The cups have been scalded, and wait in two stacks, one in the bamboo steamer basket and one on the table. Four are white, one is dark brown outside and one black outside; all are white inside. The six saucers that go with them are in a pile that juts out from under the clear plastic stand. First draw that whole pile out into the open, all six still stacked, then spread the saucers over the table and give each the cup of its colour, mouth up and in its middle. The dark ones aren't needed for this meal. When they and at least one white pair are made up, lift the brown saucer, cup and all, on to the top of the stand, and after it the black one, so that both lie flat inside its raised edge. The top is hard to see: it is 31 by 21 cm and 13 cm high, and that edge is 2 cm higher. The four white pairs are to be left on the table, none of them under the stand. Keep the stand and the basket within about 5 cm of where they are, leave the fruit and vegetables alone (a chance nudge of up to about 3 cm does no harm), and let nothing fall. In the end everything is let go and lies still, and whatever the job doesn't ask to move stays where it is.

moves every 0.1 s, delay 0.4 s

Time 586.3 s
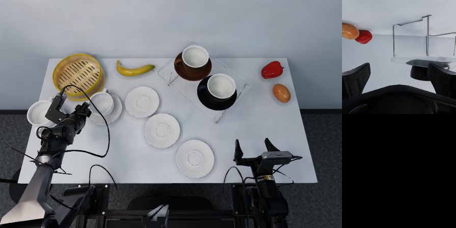C569 R572686298499531595400504497099 L414687324487581558443542429050

L456495491487502509500
L455496491487502508500
L462497492489502506500
L463498492489503505500
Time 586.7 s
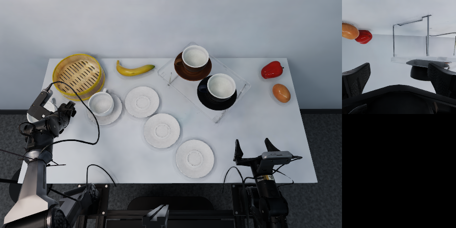C569 R572686298499531595400504497099 L400683321478584549439528426050

L465499492489503505500
L467499493490504504500
L474500494492503503500
L478500495493503503500
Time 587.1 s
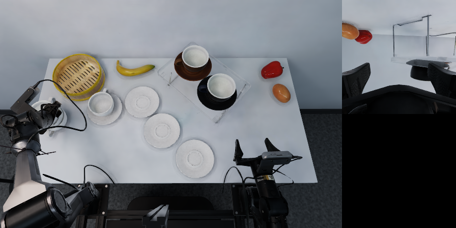C569 R572686298499531595400504497099 L387682319473588539436515424050

L481500496494502502500
L483499496495502502500
L485499496495502502500
L487499496496502501500
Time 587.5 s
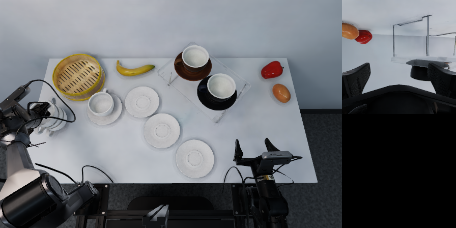C569 R572686298499531595400504497099 L378682318472590533433506426050

L487499496496501501500
L487499496496501501500
L488499497496501501500
L490499497497501501500
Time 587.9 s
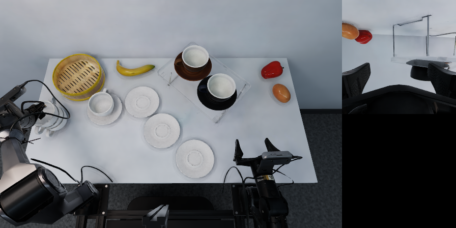C569 R572686298499531595400504497099 L374682317471591530432503427050

L493499498
L495500498
L496500499
L496499499
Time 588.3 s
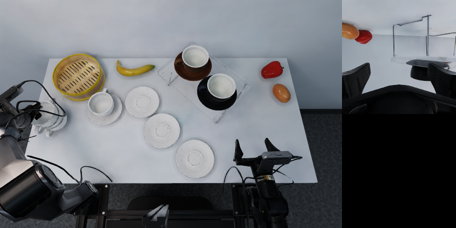C569 R572686298499531595400504497099 L371682316471592528431501428050

L496499498
L497499498
L498500499
hold
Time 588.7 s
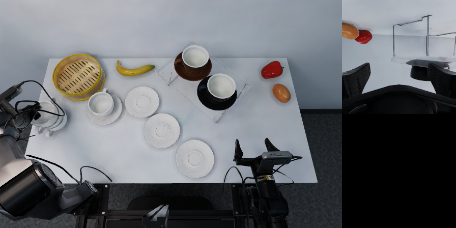C569 R572686298499531595400504497099 L371682316471592527431500428050

hold
hold
hold
L499505502499500501485
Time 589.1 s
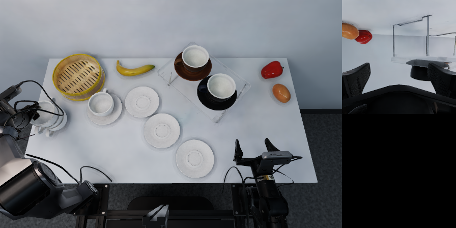C569 R572686298499531595400504497099 L370682316471592527431499428050

L497510503499499501485
L495515505500499501492
L495516507
L496516507502500499500
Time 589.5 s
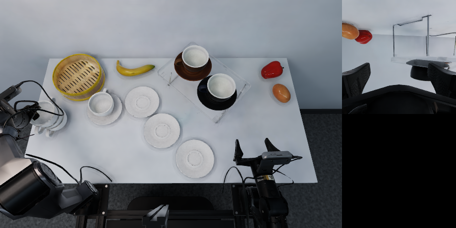C569 R572686298499531595400504497099 L370683316471592526431498428043

L498512505
L499510504
L500510504
L499511504
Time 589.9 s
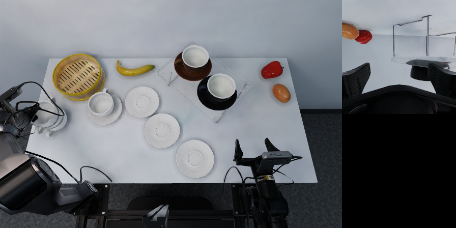C569 R572686298499531595400504497099 L368687317470592525431497427035

L499511503
L499511503
L500508503
L501506502
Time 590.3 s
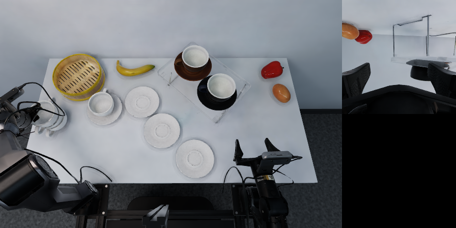C569 R572686298499531595400504497099 L367689318470592525431497428035

L501504501
L502503501
L502503501
L502503501
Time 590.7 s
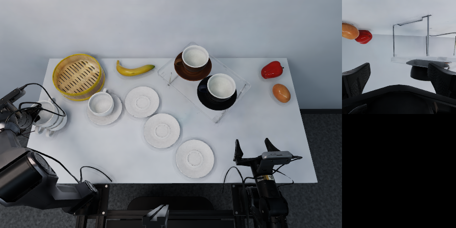C569 R572686298499531595400504497099 L366692319470592525431497428035

L501502501
hold
hold
hold
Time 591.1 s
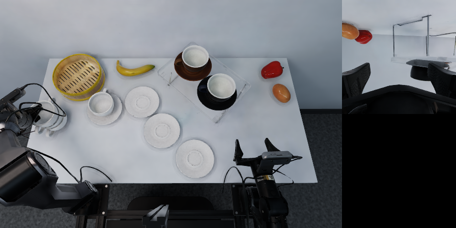C569 R572686298499531595400504497099 L366692319470592526431498428035

hold
L500500499499500500465
L500500499499501500465
L500500500500501500481
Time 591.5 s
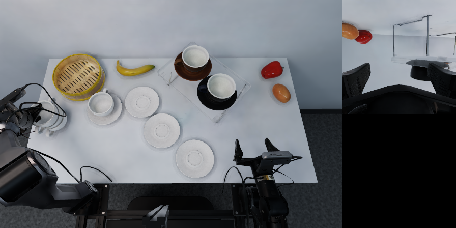C569 R572686298499531595400504497099 L367692319471592526431499427035

L501500500500500500492
L500495500500500500493
L500491500500500500493
L501481499
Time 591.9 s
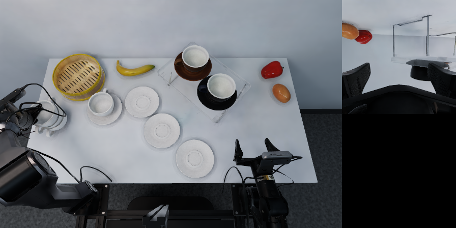C569 R572686298499531595400504497099 L366692319471592526431499428009

L500471500
L499459501
L498449503502499503493
L497457503503499504493
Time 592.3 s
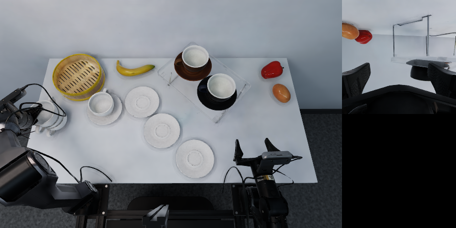C569 R572686298499531595400504497099 L367692318472593525431498428008

L498471503503499503493
L498482502503500503493
L498485502503500503493
L497485503503500504493
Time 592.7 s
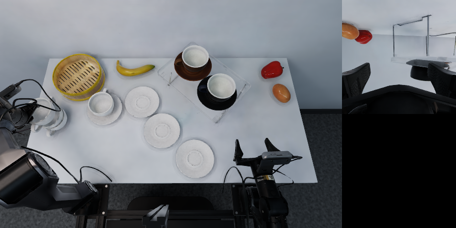C569 R572686298499531595400504497099 L367683318473593523431498428008

L497485503503500504493
L498487502503500503493
L499491502
L500496501
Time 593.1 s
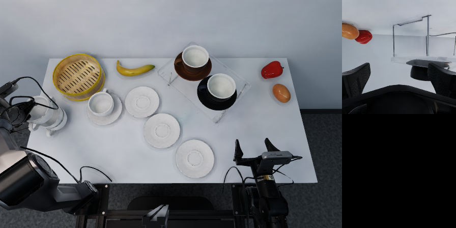C569 R572686298499531595400504497099 L367681318473594523431498428008

hold
hold
hold
L509500504499502501493
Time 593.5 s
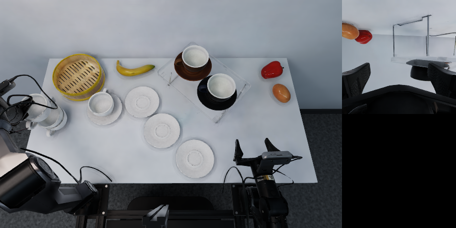C569 R572686298499531595400504497099 L367678319471592526431498428008

L518500507497504503493
L530501512497509503493
L538503514498512501493
L539505514498514499493
L540505514499515499493
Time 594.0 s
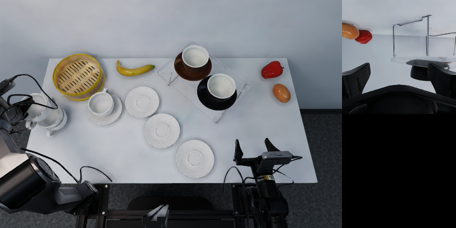C569 R572686298499531595400504497099 L368677320470592526430497429008

L541504514499516499493
L541504514499516499493
L542504516500516499493
L543505516500516499493
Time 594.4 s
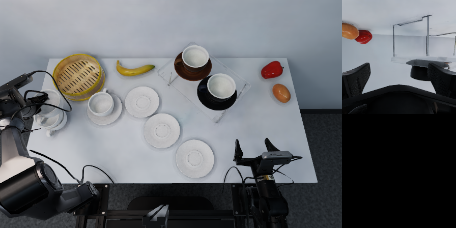C569 R572686298499531595400504497099 L380677325472591529421495439008

L541505515499515499493
L541506516500516499493
L541507516500516499493
L540507516500516499493
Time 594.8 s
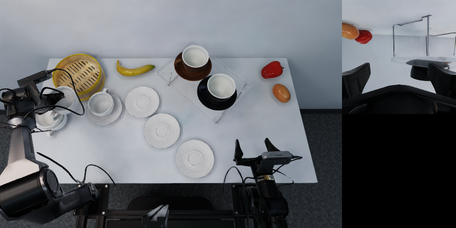C569 R572686298499531595400504497099 L393677330477592533411494454008

L541510517500516498493
L542513518500516498493
L542515520500516498493
L542517520500515499493
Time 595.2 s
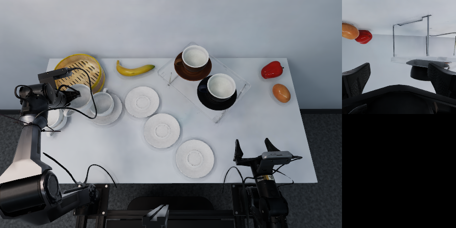C569 R572686298499531595400504497099 L406678334483592536405494470008

L542518520500515499493
L543518520500515499493
L529514515500510499493
L529514515500510499493
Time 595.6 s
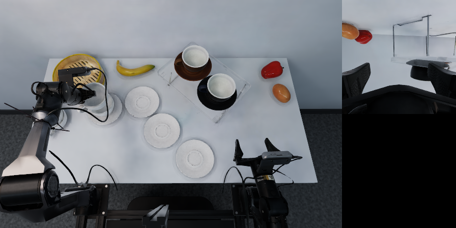C569 R572686298499531595400504497099 L419681339491592539401495487008

L533516516500511499493
L540518518500513499493
L530515513500509499493
L530515513500508498493
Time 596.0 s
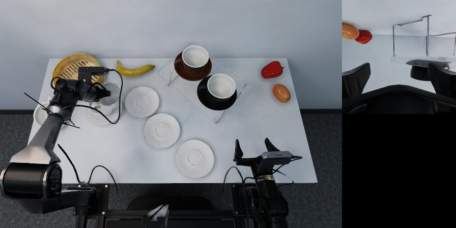C569 R572686298499531595400504497099 L429685344496592540400495500008

L534516515500509498493
L540518518500511499493
L531515513500509499493
L528518512500508499493
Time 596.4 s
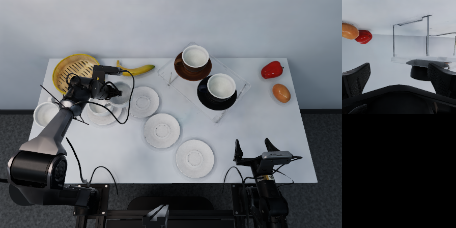C569 R572686298499531595400504497099 L439689348500592540401495511008

L527521512499508499493
L526522512500507499493
L520524508500505499493
L512523505
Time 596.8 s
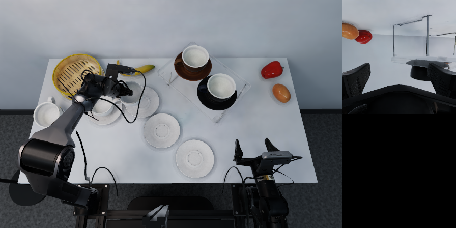C569 R572686298499531595400504497099 L449693352505592539402496521008

L506523503
L504522500
L504520498
L504518498
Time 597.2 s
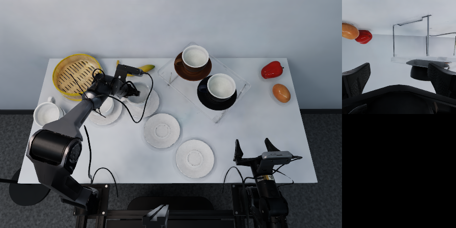C569 R572686298499531595400504497099 L455699355507592540404496527008

L503517498
L502517498
L502518497
L502517497
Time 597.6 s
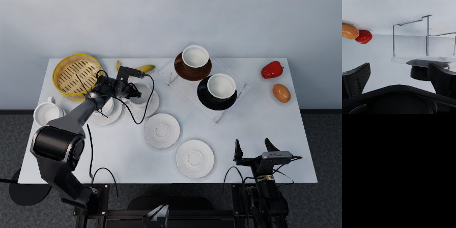C569 R572686298499531595400504497099 L456703356508591540404496527008

L502514497
L502511498
L503509498
L502509497
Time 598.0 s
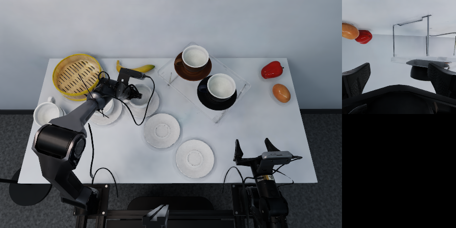C569 R572686298499531595400504497099 L456706356508591540404496527008

L502508498
L502508498
L502507497
L502505498
L501502499
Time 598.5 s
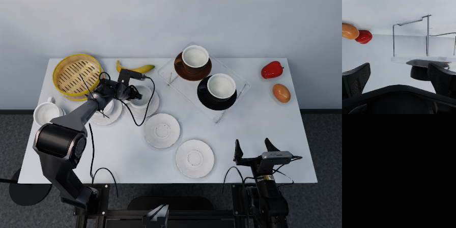C569 R572686298499531595400504497099 L456706356508591540404496527008

hold
hold
hold
L500501499499501500527
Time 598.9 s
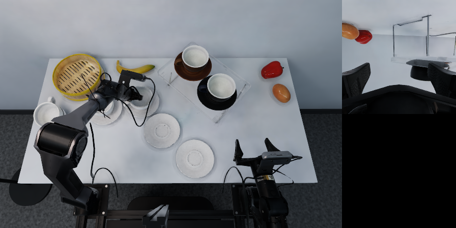C569 R572686298499531595400504497099 L456708355508592539404497527008

L500501499499501500527
L499501499499501500519
hold
hold
hold
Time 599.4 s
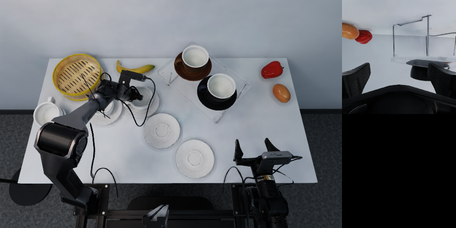C569 R572686298499531595400504497099 L457708355509592539404498527032

hold
L498490495
L497480490500499501500
L496466489
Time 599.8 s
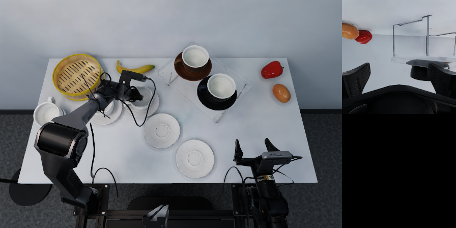C569 R572686298499531595400504497099 L457708355509592539404497528034

L496455491
L483462488501494499500
L471470485502490498500
L465480483501488498500
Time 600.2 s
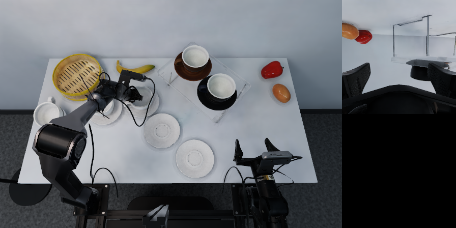C569 R572686298499531595400504497099 L456704353509592538404498528034

L462489481501485498500
L461493479501484498500
L464495481501485497500
L463494483503484498500
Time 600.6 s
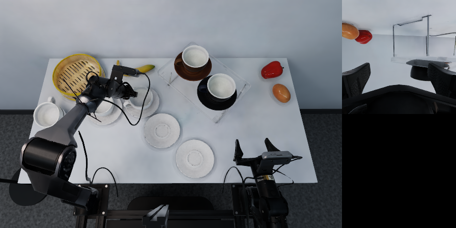C569 R572686298499531595400504497099 L450692350507591541402498521034

L461493483504483498500
L467493485503485498500
L465493485503484498500
L463493483504483498500
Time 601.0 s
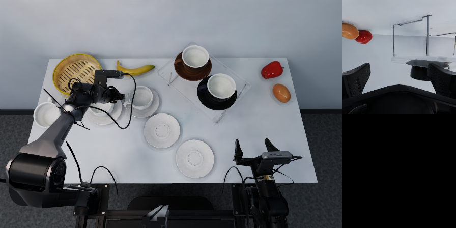C569 R572686298499531595400504497099 L438690344502591542400501504034

L468495485503486498500
L467494485504485498500
L464494484504483498500
L471495486503485498500
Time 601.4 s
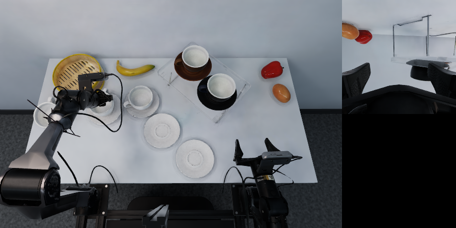C569 R572686298499531595400504497099 L427688339497589545401504486034

L470495485503484498500
L467495484504482498500
L473497486503486499500
L471499485503485499500
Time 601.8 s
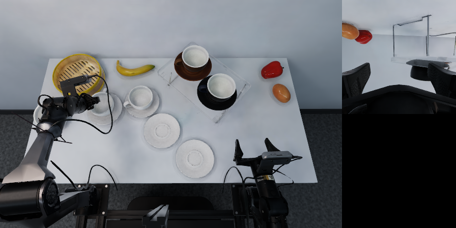C569 R572686298499531595400504497099 L416687335491588546405506470034

L467500484504483499500
L473500487504486499500
L471501486504485499500
L467503484504483499500
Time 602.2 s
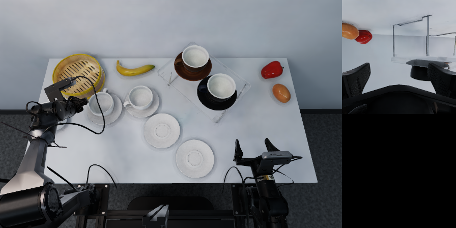C569 R572686298499531595400504497099 L407686330485587546411508455034

L474503487504486499500
L473506487504485499500
L469508485504483499500
L474507487504485499500
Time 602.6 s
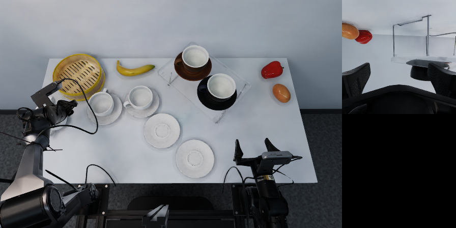C569 R572686298499531595400504497099 L396686326477586545421511440034

L475510487503486499500
L476512488503487499500
L476513488502488499500
L481512490502490499500
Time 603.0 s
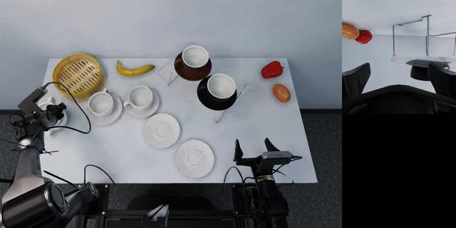C569 R572686298499531595400504497099 L387688322471585545432514428034

L484511491502491499500
L487510492501492499500
L489509493501493499500
L491508494501494499500
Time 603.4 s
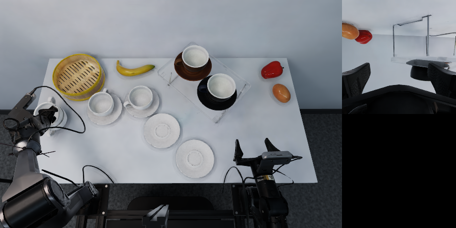C569 R572686298499531595400504497099 L380690319465583543441517421034

L491508494500495500500
L491508494500496500500
L492508494500496499500
L493507494500497500500
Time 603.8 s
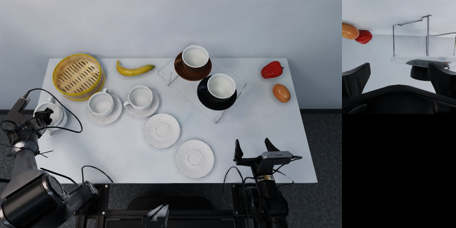C569 R572686298499531595400504497099 L376692317463583542447519417034

L496506496
L498506497
L499505497
L500505497
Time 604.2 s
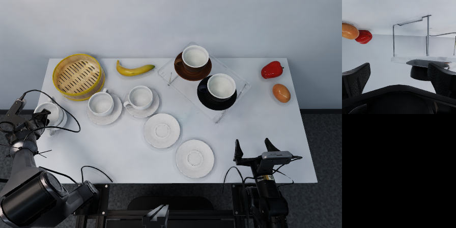C569 R572686298499531595400504497099 L374693316461583541451520415034

L500505497
L500505497
L500504498
L499502499
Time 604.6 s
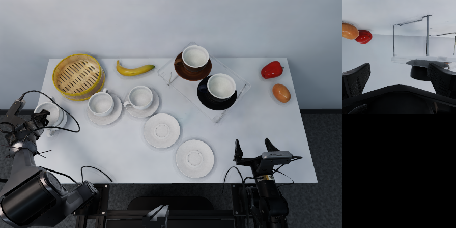C569 R572686298499531595400504497099 L373693316461582541451520415034

hold
hold
hold
hold
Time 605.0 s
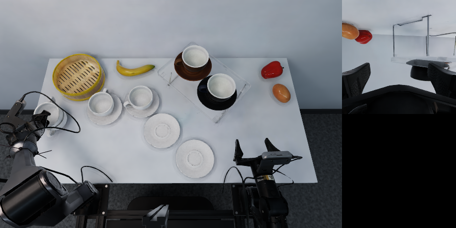C569 R572686298499531595400504497099 L373694315461583541452519415034

L497506502
L494512505499499500500
L493515507
L493513507
L494510508501501500500
L496505506
L497503506
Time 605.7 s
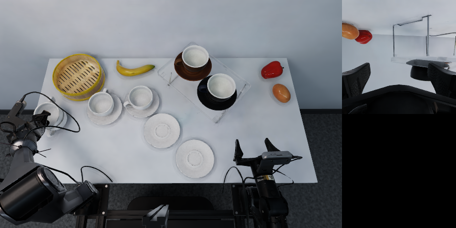C569 R572686298499531595400504497099 L372698316461583539453519414034

L497504505
L496505506
L496505506
L496504506
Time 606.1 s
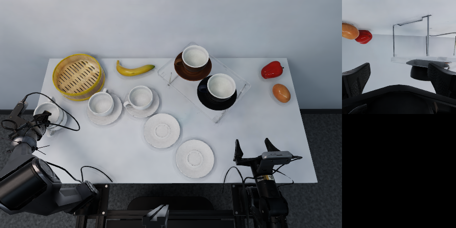C569 R572686298499531595400504497099 L370701318462583540452519414034

L497501505
L498499505
L498497504
L498497504
